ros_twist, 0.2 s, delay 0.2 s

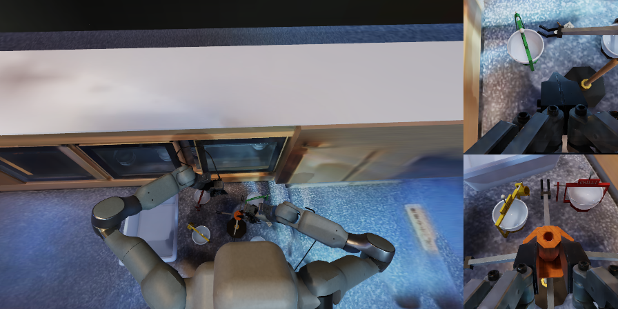R 339 -15 331, 19 68 -71, 96 -27 0, 18. L 453 45 343, -5 -65 -76, -100 8 0, 0. Camera 37 43 1508, 50 -3 -87, -5 -100 1

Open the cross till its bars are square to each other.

right_twist: {linear: {x: 0.000, y: 0.004, z: -0.006}, angular: {x: 0.00, y: 0.00, z: 0.00}}
right_gripper: {position: 0.000}
left_twist: {linear: {x: 0.000, y: 0.000, z: 0.000}, angular: {x: 0.00, y: 0.00, z: 0.00}}
left_gripper: {position: 0.000}
